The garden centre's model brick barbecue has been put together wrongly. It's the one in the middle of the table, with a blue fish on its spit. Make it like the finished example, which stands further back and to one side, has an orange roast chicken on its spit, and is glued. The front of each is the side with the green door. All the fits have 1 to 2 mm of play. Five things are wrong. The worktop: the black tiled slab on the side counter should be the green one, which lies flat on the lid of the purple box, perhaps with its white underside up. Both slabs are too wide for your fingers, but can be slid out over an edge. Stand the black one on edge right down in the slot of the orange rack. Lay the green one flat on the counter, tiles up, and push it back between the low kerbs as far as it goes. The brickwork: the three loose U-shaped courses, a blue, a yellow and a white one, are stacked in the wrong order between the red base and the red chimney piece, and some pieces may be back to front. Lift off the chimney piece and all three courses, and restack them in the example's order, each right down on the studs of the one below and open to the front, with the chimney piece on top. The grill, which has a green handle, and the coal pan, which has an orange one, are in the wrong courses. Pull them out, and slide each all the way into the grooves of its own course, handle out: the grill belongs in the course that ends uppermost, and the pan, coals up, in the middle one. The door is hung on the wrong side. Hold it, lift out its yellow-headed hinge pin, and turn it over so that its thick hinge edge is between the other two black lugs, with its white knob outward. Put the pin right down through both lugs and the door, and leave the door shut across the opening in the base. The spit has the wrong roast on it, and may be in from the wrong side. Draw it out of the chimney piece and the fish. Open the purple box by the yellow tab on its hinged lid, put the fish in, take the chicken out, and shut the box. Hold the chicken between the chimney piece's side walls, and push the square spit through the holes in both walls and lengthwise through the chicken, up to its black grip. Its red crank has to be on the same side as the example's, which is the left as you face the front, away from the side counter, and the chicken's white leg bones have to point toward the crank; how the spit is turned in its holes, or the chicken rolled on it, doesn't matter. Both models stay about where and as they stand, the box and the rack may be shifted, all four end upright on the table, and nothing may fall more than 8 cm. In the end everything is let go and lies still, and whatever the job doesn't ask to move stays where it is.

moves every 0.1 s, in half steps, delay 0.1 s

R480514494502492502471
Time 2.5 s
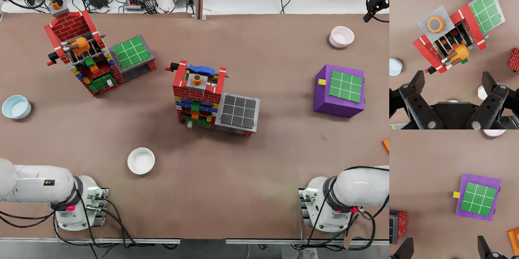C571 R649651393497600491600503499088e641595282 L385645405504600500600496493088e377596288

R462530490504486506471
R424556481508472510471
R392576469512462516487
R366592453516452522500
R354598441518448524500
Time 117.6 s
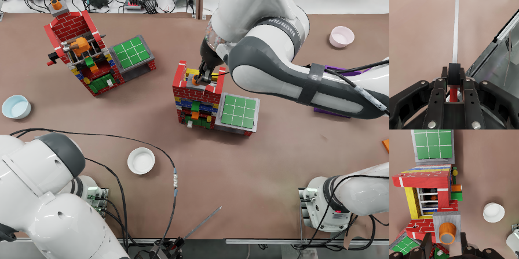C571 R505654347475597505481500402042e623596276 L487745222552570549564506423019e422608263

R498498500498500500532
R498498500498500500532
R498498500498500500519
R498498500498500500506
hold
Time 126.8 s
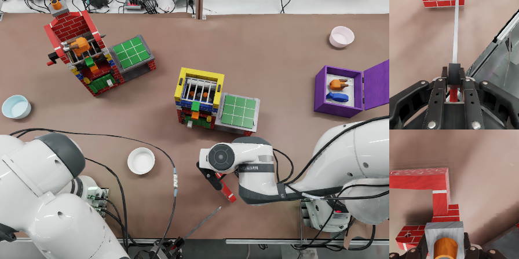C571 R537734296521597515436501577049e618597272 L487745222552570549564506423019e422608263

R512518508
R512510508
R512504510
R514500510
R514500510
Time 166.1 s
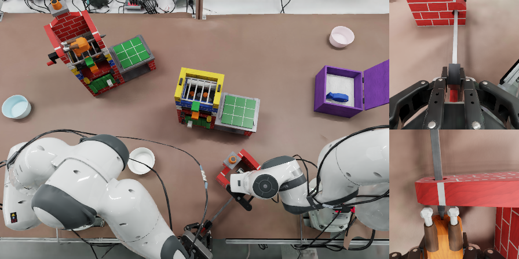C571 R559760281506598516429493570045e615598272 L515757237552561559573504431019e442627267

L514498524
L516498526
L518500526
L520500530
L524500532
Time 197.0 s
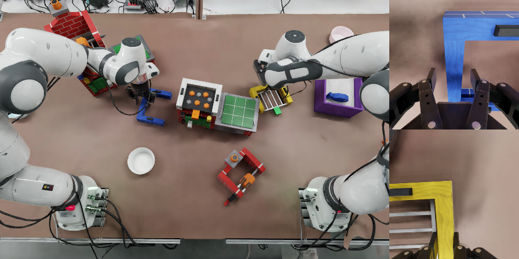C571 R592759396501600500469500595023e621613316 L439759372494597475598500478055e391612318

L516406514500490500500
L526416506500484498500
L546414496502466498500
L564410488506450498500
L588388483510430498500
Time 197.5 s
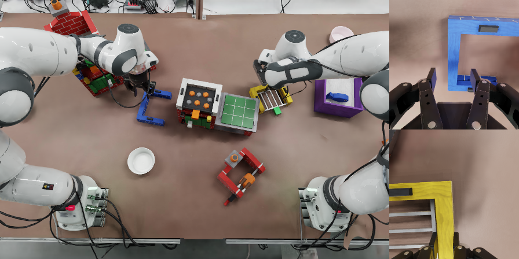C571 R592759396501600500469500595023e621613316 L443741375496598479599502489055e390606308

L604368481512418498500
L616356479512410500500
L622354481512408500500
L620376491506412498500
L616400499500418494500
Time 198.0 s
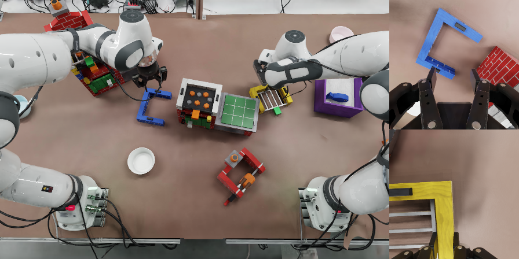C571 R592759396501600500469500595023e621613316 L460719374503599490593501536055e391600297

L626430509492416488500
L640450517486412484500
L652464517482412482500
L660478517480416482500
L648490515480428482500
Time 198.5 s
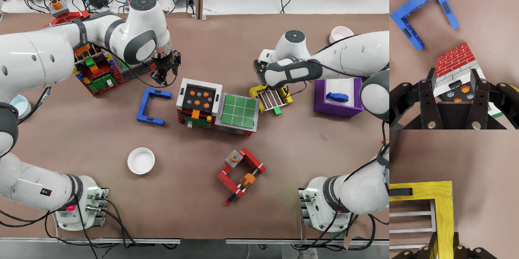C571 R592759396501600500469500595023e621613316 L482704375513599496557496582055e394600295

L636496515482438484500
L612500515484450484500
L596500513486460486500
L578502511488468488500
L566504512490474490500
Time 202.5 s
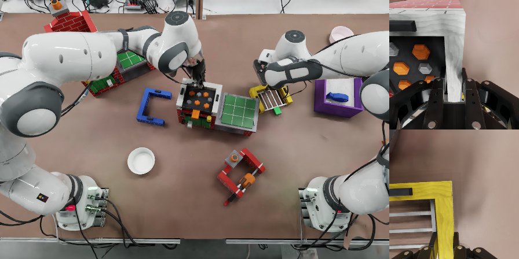C571 R592759396501600500469500595023e621613316 L510718375525597494521501598023e406612310

L498498506502500498477
L498498506502500498477
L498498504
L498498504
L498498504
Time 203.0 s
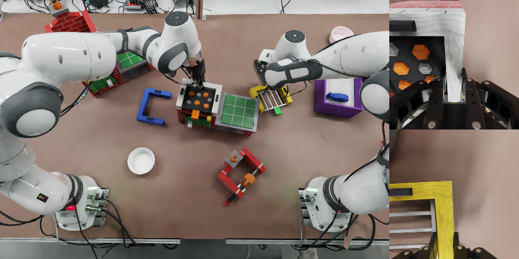C571 R592759396501600500469500595023e621613316 L510718375525597494521500598023e406611310

L498498504
L498490504
L500480504
L498468504
L498456502
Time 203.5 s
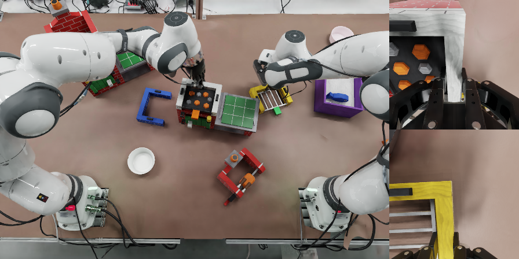C571 R592759396501600500469500595023e621613316 L510718376525597495521500598023e405611309

L498444502
L498436502
L500442500
L504452498
L504468508494502500490
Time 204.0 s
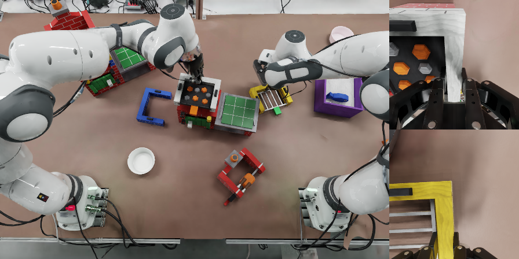C571 R592759396501600500469500595023e621613316 L508710377525597498520497598023e403609307

L502482518492502500490
L490494550492500500490
L479500580492500498490
L469506618494496498490
L467514646494490498490
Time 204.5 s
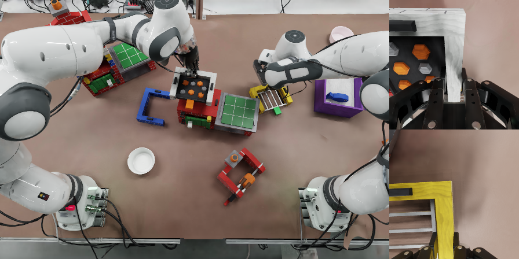C571 R592759396501600500469500595023e621613316 L503707385524597498518497598023e402609308

L481514646494484498490
L497514636494478498490
L519510612494470498490
L533506590492464498490
L531522588494460498490
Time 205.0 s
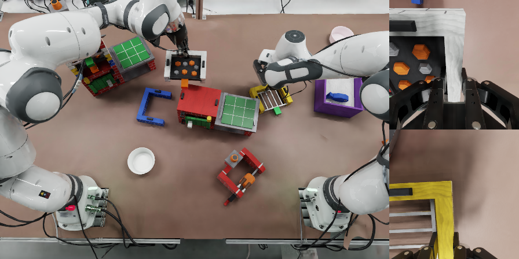C571 R592759396501600500469500595023e621613316 L494708409526597502503497600023e402616318

L525542594494460500490
L507580608494464500490
L495612622496466500490e549614574
L487630622496474500490e547624576
L489634618498480498490
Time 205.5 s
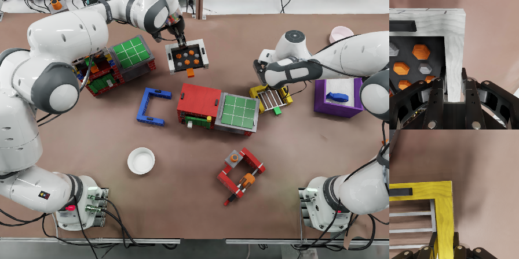C571 R592759396501600500469500595023e621613316 L490718427524597507479499598023e405626327

L503616594498486496490
L513598576498490494490
L520580556496492492490
L522572544496494492490
L524572532496496492490
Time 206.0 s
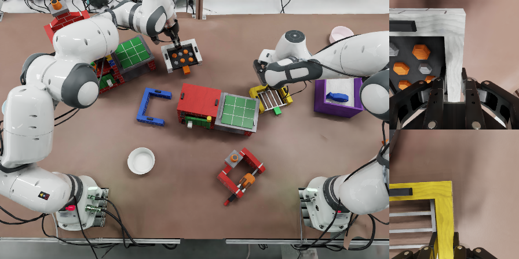C571 R592759396501600500469500595023e621613316 L483738442522597509471498596023e408642336

L526576522496498492490
L528572512496500492490
L530568508496500492490
L530554504498502492490
L530544504498502494490
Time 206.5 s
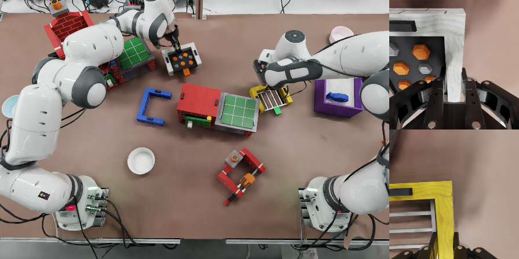C571 R592759396501600500469500595023e621613316 L482750445522597509469498595023e410651339

L530538502498502494490
L528536500496502494490
L528536500498502494490
L530538500498502494490
L530536500498504494490
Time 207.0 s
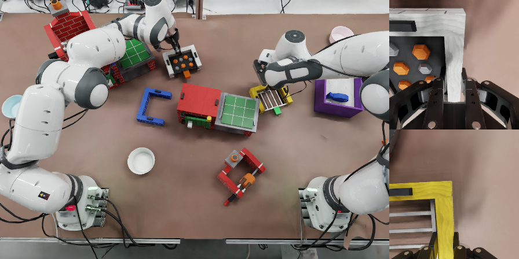C571 R592759396501600500469500595023e621613316 L482754446522597509468498595023e410654340

L528534498498504494490
L528526500498504494490
L528520500498504494490
L528516498496504494490
L528514498496502494490
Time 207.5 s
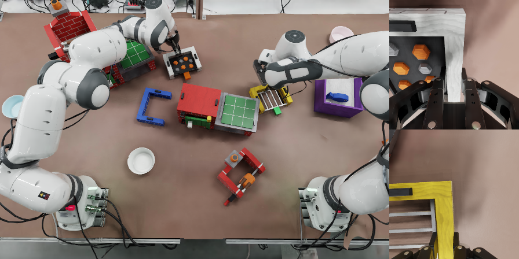C571 R592759396501600500469500595023e621613316 L482757446522597510468498595023e410655341

L528516498496502494490
L528516496496502494490
L526514498496504496490
L522506502
L516502502
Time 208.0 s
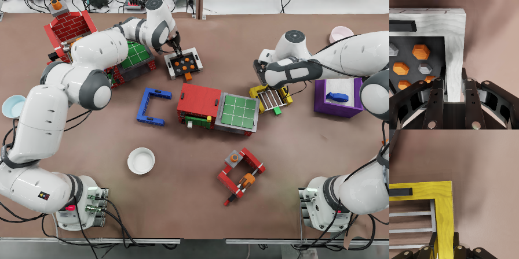C571 R592759396501600500469500595023e621613316 L484758445524597508469500595023e411658341

L510500502
hold
hold
L494500500
L494500500
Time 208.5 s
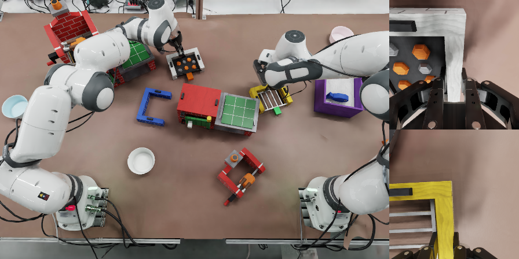C571 R592759396501600500469500595023e621613316 L487758445525597507470500595023e412660341

L494500500
L494500500
L494500500
L494500500
L494500500
L494500500
R500502498500500500536 L494500500500498500529
R500502498500500500536 L494500500500500500529
R500502498500500500536 L494500500502500500529
R498500496498500500527 L496500498500500500521
R492492496498500502514 L502500496500500500508
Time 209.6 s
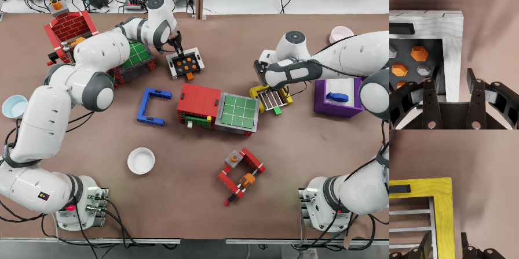C571 R593760397501600500469500595051e622614317 L486759446525597508470500595048e412660341

R490486496 L504498496
R490486496 L504496498
R490486494 L504496498
R494488494 L504496498
R496490492 L504496496
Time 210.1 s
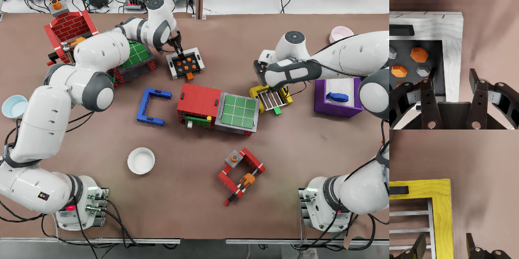C571 R592760397501600501468500595058e622614317 L486759446525597508470500595052e412660341

R500490492 L504498496
R500490492 L502498496
R500492494 L502496496
R500470494 L500496498
R500448496
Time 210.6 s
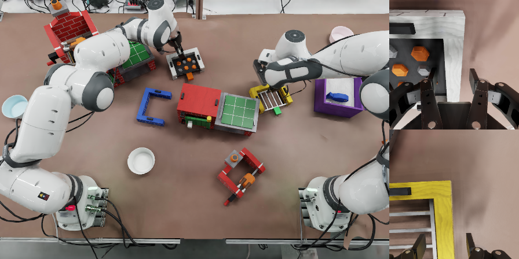C571 R592758397500600500468501595058e622612315 L486759445525597508470500595052e412660341

R500430496
R500418496
R498428494502500498500
R496442494
R486458490504496490500
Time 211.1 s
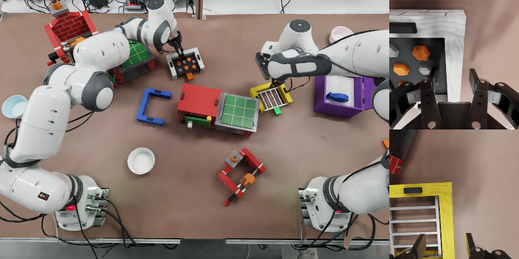C571 R591745397500600500468500595058e623608309 L486758445525597508470500595052e412659341

R476468486506494484500
R446456478510486466500 L492476500
R420440473514478454500 L486452498
R390418465520468440500 L480428492
R370402461524460434500 L474412486500502502500
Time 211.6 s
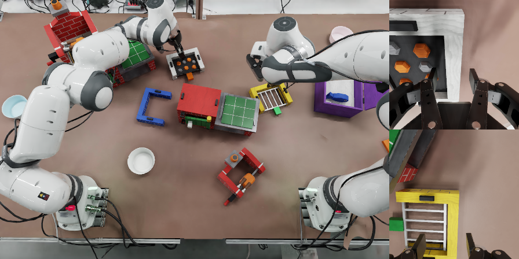C571 R583736392516599502459504591058e620605303 L486755446525596508470500595052e411657340

R362400455526450430500 L480418472500508502500
R358402455526446430500 L488432460498514504500
R358412455526440432500 L506446434500530508500
R354426459524436432500 L521452416500544512500
R348442457522432432500 L537444388504564518500
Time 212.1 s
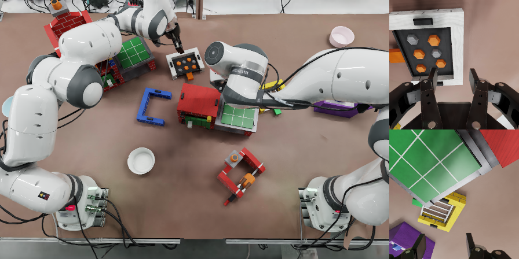C571 R557714376551582526433519572058e608606294 L486741441525596508478498597052e409644337

R342452455520430430500 L547432368506578522500
R338464447518426430500 L551422352508588522500
R334472439517424428500 L551416346508592522500
R333488429515422428500 L543418346506596522500
R333500419515422428500 L537422350504598520500
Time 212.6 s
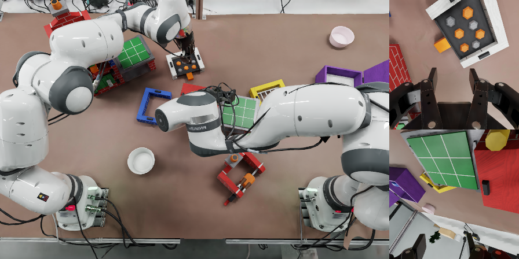C571 R531701359561551560421548539058e591614288 L499728415518598500529495596052e411631328

R339526409513424428500 L529436364496594514500
R347548403513424428500 L521448378490588510500
R363588407511428422500 L519464376488590506500
R377622413509432414500 L521476368488592504500
R402646431507442416500 L527484354492596500500
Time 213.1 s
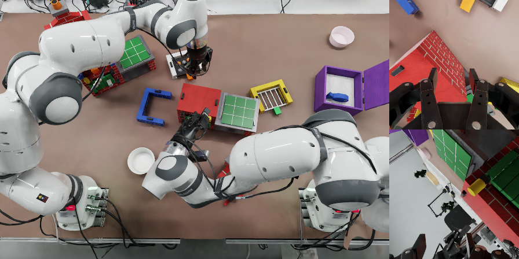C571 R507705338542522588444582506058e576626277 L507716385508599486579502562052e411622319

R418658447507452420500 L527486344496596500500
R436644466508464434500 L523488354500588498500e504464452
R446626480508472444500 L517488366504582498500e504464448
R454600490506478458500 L511488394506568498500
R458580494506482468500 L509488416508556498500
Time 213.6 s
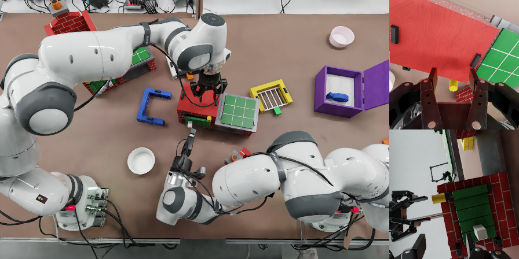C571 R498729328526506596488599497058e565643271 L515715354500598479600502508052e413617313

R464564500506484476500 L508492444508544498500
R466556508506484482500 L506496464508534496500
R472550526508486488500 L506514482508524496500
R476550544506486494500 L506530492506518496500
R478544550506488498500 L504538502506512498500
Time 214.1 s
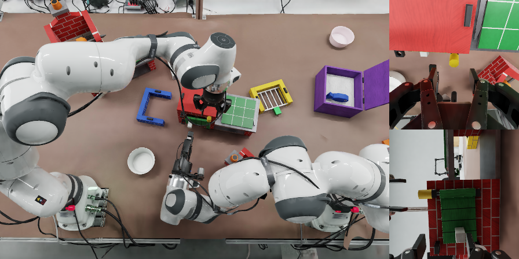C571 R498737329523502597503600497058e563650271 L516715339496598480599501483052e413613307

R476542550504488500500 L504540508506508498500
R476538548502488500500 L508536514506504498500
R474536544500488500500 L512534516506502498500
R476536540500486500500 L514532518
R476534536500486500500 L516532520
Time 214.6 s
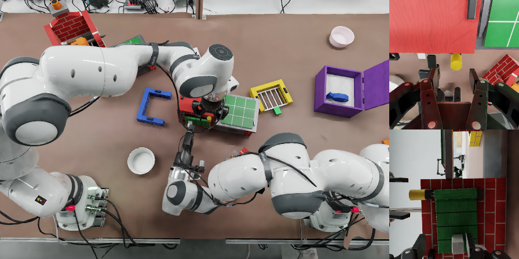C571 R499738337524500597504600499058e562651273 L514722336495598481598501479052e413613307

R476534530500486500500 L518530520
R476532524500486500500 L518526522
R476532518500486500500 L518518524
R474532512500484500500 L518512526
R474532508500484500500 L520508526
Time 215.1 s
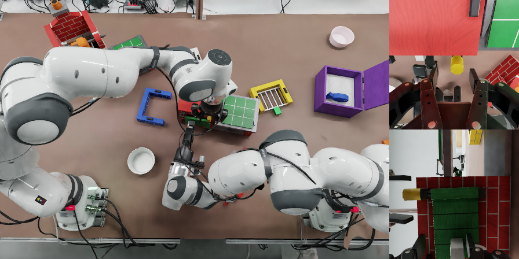C571 R499739341524500597504600499058e562651275 L514726335495598481598501479052e413614308

R474532506500484500500 L520508526
R476532506500486500500 L518506522
R476530506500486500500 L518504516
R482526506502488500500 L516500510
R490520504502492500500 L510500504
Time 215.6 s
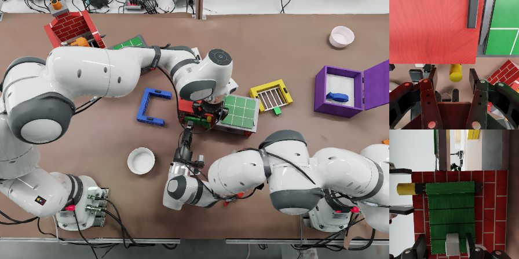C571 R497741341521501598504600498058e562652275 L515727338496599483598500479052e414615309

R496510500 L504498500
hold
R498496496 L494496498
R498494496 L494496498
R498494498 L492496498
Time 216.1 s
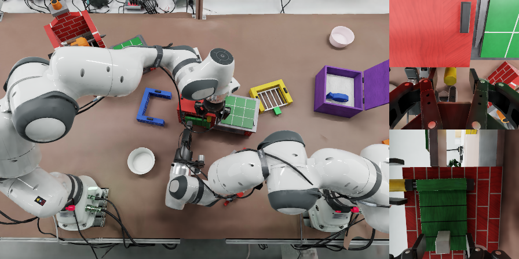C571 R496743342518500598505600499058e562653275 L517727338497599483598500479052e415616309

R500494500 L494496498
R500494502 L494496500
R502496502 L496496500
R500496500 L496498500
R500496500 L496498500
hold
R500496500500500500460 L498498500500502500460
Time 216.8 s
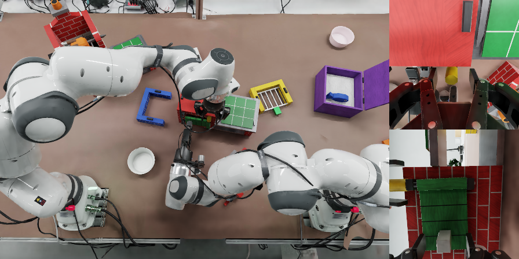C571 R496743342518500598504600499058e562653275 L517727338496598483598500479052e415616309

R502498500500500500460 L498498500500502500460
R502500500500500500460 L498498500500502500460
R502500500500500500460 L498498500500502500465
R502500500500500500474 L502498500500500498481
R502506498498500500481 L502498500500500498481
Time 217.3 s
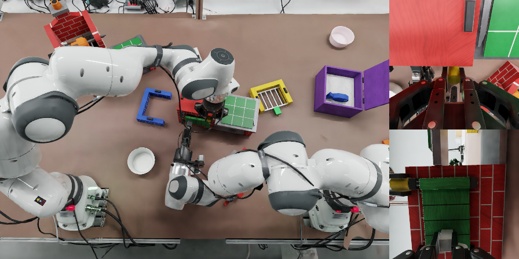C571 R496742342518499598504600500019e562653275 L516727338495598483598501479019e415616309

R502506498498500500482 L502498500500500498481
R502506498498500500482
R502506498
R502506498
R502506498
R502506498
R502506498 L502492500
R502504498 L502484500
R502504498 L502478500
R502504498 L502470500
R502504498 L502456498
R502504498 L500444498
R502504498 L500430498
R502504498 L500422498
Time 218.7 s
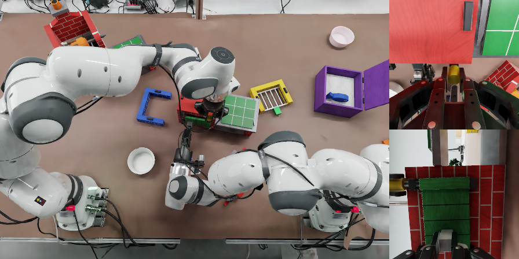C571 R496742342517500598504600500019e562653275 L516724339495599484598501479019e414615308

R502504500 L502420496
L502422496494500498490
L504424496492500498490
R502510500 L506418496492500498490
R500508500 L506426494494500498490
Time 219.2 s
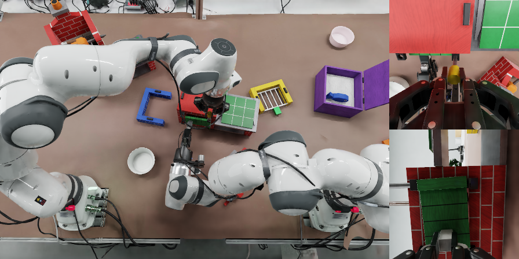C571 R496742342517500598504600499019e562652275 L516714339495599485598501478019e412612305

L504434492494500498490
R500498502 L502450490494500500490
R500496502 L500464488492500500490
R500496502 L500476488490500500490
R500496502 L498482488490500500490
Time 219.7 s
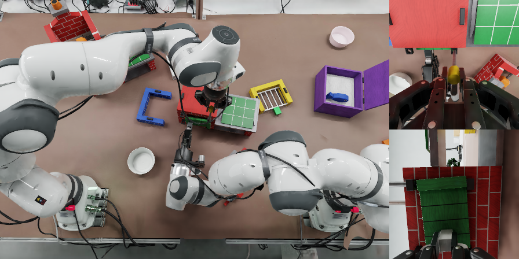C571 R496743341517501599504600498019e562652275 L517703340497599487598501478019e410610303

R500496502 L498482488490500502490
R500496502 L496480488490500502490
R500496502 L496484486490500502490
R500496502 L496484486490500502490
L496484486490500502490
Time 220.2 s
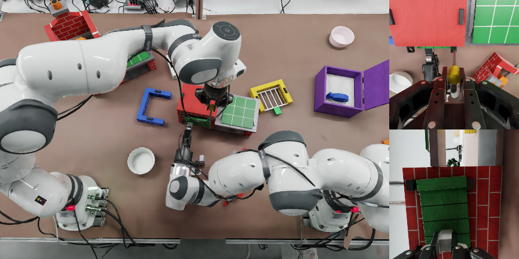C571 R496743341517501599504600498019e562652275 L517700340497599487598500478019e410609303

L496488486490500502490
L496492486490500500490
L496494486490500500490
L496496486490500502490
L496498488490500502490
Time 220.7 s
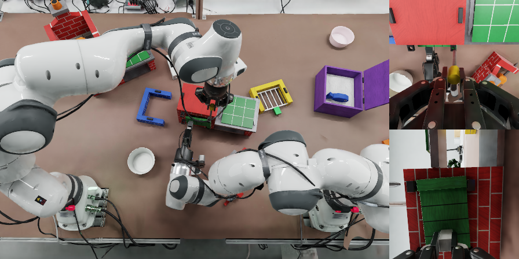C571 R496742342518500598503600499019e562652275 L517699340497599487598500478019e410609302

L496498488490500502490
L498498492492500500490
L500500496
hold
L504502498
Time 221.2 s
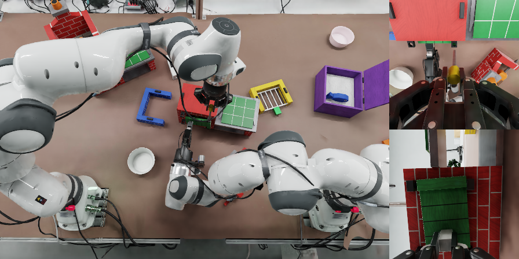C571 R496743342518500598503600499019e562653275 L516698338496599483598500479019e410609303

L504504498
L504504498
L504504500
L504504500
L504504502
L504502502
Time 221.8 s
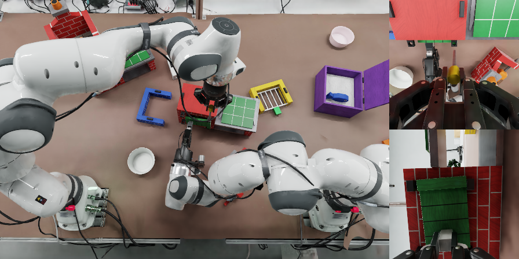C571 R496743342518500598503600499019e562653275 L516698338496598483598500478019e410609303

hold
hold
hold
hold
hold
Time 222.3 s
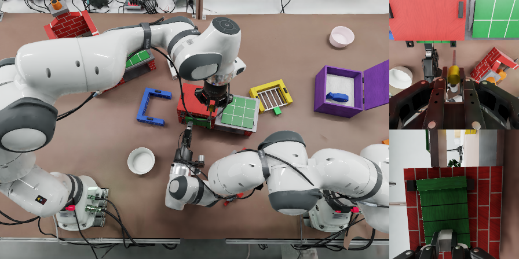C571 R496743342518500598504600499019e562653275 L516699338497598482598500478019e410610303

hold
R498498498500502504490 L486498502
R496494496500504508490 L474494506504500502490
R496494492500504510490 L460492508
R498496490498506512490 L450490510506500502490
R498502472498506510490 L438490510508500502490
R500504456498506508490 L432490508508500502490
R502500448500506516490 L430490504508500502490
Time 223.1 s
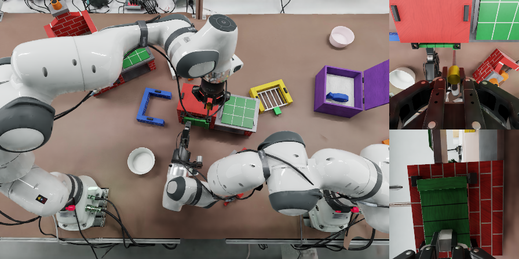C571 R494741339518501598500600499019e562653274 L512698341496598483598501479019e408608302

R506494444504506526490 L430492504508500500490
R510482450508506550490 L432496504508500500490
R516472458510506568490 L432498506508500498490
R522464466515506592490 L434502506508498498490
R526454472517506608490 L434504506508498498490
